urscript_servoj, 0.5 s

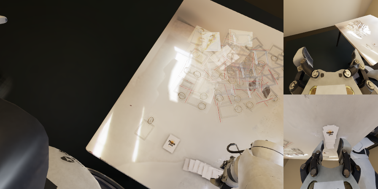R joints -125 68 83 -107 146 38 13, 361 -307 45, -4 15 -99, -98 -19 1, 44. L joints 101 -57 -153 -121 2 -30 -80, 354 458 309, 90 -34 -28, -35 -94 2, 126. Camera 115 -188 962, 33 23 -92, 57 -82 0
servoj([-2.1777, 1.1952, 1.4548, -1.8726, 2.5489, 0.6586, 0.2294]) # right
rq_move(167) # right
servoj([1.7678, -0.9894, -2.6694, -2.1055, 0.0395, -0.5205, -1.4030]) # left
rq_move(0) # left

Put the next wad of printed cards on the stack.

servoj([-2.2587, 1.1932, 1.4634, -1.8413, 2.5581, 0.6297, 0.2209]) # right
rq_move(165) # right
